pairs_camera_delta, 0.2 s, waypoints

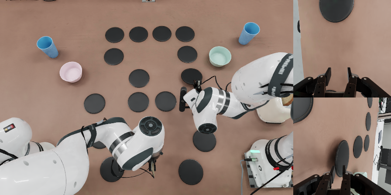R 255 -72 1085, 6 -56 83, -4 -83 -56, 22. L 23 274 912, 2 54 84, -2 -84 54, 42. Camera 1032, -2 -36 -93

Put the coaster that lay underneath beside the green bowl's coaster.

R: position x=+0 y=+17 z=-20 rotation rx=+0.3 ry=-0.1 rz=-0.2 grip=+1 | L: position x=+0 y=+0 z=+0
